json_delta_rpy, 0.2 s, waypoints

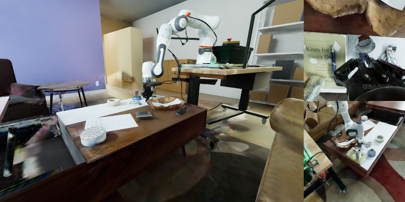R 539 -149 16, 0 1 -100, 97 24 0, 18. Camera 1119 895 330, -50 -83 -26, -86 51 0

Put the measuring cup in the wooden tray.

{"arm": {"position": {"x": -1.2, "y": -0.4, "z": 2.1}, "rotation": {"roll": -0.2, "pitch": 0.0, "yaw": 0.1}, "grip": 0.00}}
